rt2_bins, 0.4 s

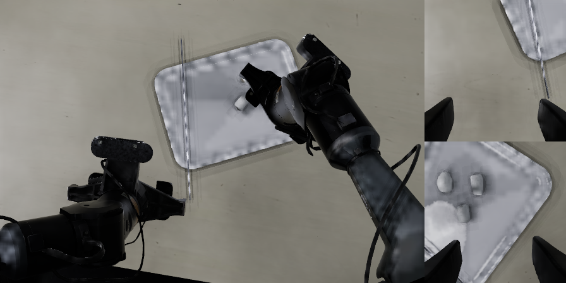R 320 -89 120, 17 9 -98, -50 -85 -17, 60. L 170 105 106, 37 0 -93, 3 -100 1, 69. Camera 70 -27 888, 24 4 -97, 16 -99 0

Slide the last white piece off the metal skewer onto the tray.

0 128 128 128 128 128 128 98 128 128 128 128 128 128 72
